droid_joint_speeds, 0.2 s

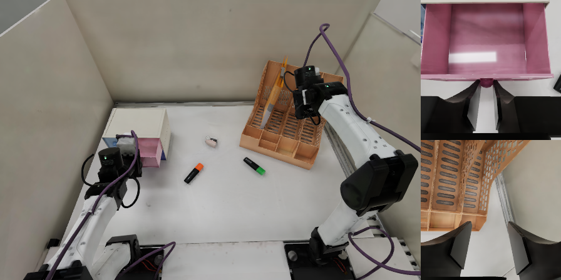R joints 9 98 101 -54 38 0, 416 -344 263, 58 -53 -61, -26 -84 48, 54. L joints 5 54 30 -7 6 4, 302 316 126, 85 -4 -52, -5 -100 0, 20. Camera -124 53 795, 62 -2 -78, -3 -100 0

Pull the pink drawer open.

[0.00, 0.00, 0.00, 0.00, 0.00, 0.00, 0.41, 0.05, -0.40, -0.11, -0.30, 0.04, 0.03, 1.00]
